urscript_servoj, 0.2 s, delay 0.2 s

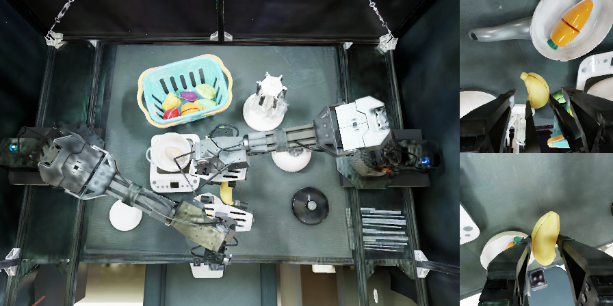R joints 6 31 -17 10 88 105, -91 -24 99, -15 -25 -96, -15 -95 27, 30. L joints -25 38 -31 19 89 70, -144 -19 111, 35 -4 -94, 14 99 1, 58. Camera -197 -25 908, 23 -1 -97, 0 -100 1
servoj([0.0977, 0.5362, -0.2896, 0.1814, 1.5374, 1.8246]) # right
rq_move(129) # right
servoj([-0.4446, 0.6701, -0.5346, 0.3372, 1.5476, 1.2239]) # left
rq_move(9) # left

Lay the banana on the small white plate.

rq_move(255) # right
servoj([-0.4217, 0.6814, -0.5018, 0.3387, 1.5159, 1.2064]) # left
rq_move(8) # left
